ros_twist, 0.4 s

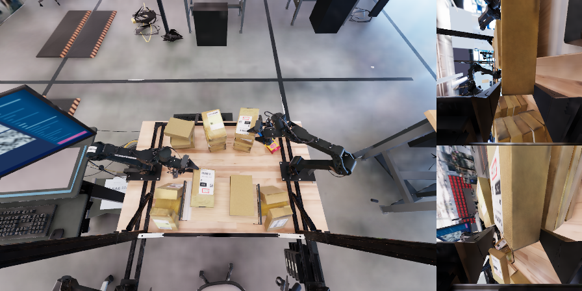R 158 -180 229, 23 78 -59, -15 -57 -81, 75. L -43 138 200, -24 -91 -32, 0 33 -94, 49. Camera -302 8 1051, 43 1 -90, 0 -100 -1

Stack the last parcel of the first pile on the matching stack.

right_twist: {linear: {x: -0.034, y: -0.118, z: 0.036}, angular: {x: 0.01, y: 0.01, z: 0.00}}
right_gripper: {position: 0.075}
left_twist: {linear: {x: 0.000, y: 0.001, z: 0.035}, angular: {x: 0.01, y: 0.00, z: 0.00}}
left_gripper: {position: 0.030}
